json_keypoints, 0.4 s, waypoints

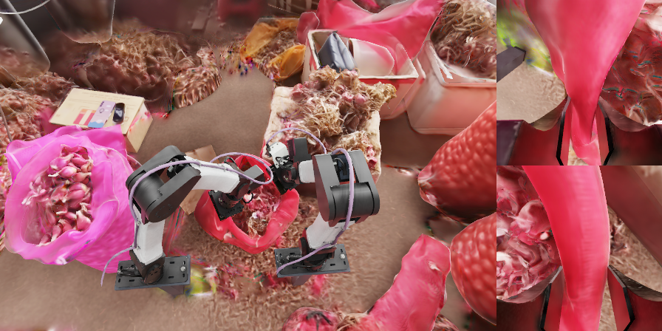R 276 -187 301, 46 27 -85, 54 -84 3, 47. L 176 21 287, 20 28 -94, 41 -89 -19, 25. Camera -185 -41 1190, 52 -3 -85, -7 -100 -1
{"right": {"points": [221.1, -219.6, 402.1, 258.3, -159.2, 299.7, 294.4, -215.4, 301.5]}, "left": {"points": [152.6, -13.0, 399.5, 185.3, 1.2, 282.7, 167.0, 41.1, 291.0]}}

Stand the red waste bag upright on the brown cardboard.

{"right": {"points": [222.6, -218.8, 409.6, 275.1, -176.2, 309.7, 287.3, -196.2, 310.4]}, "left": {"points": [148.7, -11.8, 419.6, 176.8, 10.9, 304.7, 168.9, 29.0, 308.1]}}
